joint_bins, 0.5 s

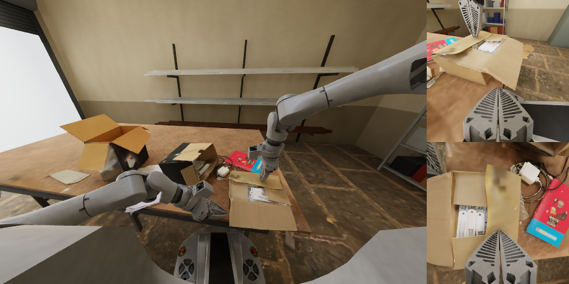R joints 42 -45 -138 -116 60 -52 31, 240 -228 103, 14 -2 -99, 98 -13 14, 0. L joints 77 65 33 -139 -36 42 -30, 93 -18 38, 15 -73 -67, -98 -20 0, 0. Base. Camera -243 24 566, 89 1 -45, 1 -100 0

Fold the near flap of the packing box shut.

127 128 128 128 128 128 127 1 124 120 137 131 135 131 129 0 128 128 128
